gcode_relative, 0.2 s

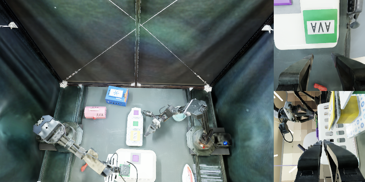R 9 -76 107, -69 72 0, -1 -1 -100, 0. L -205 110 150, -2 -24 -97, -100 3 1, 34. Camera -220 6 1255, 43 -1 -90, 2 -100 2

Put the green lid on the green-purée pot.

T1 G91 G1 X-11.8 Y-6.6 Z10.6 A0.0 B-0.3 C0.0 S22.0
T2 G91 G1 X0.0 Y0.0 Z0.0 A0.0 B0.0 C0.0 S34.4
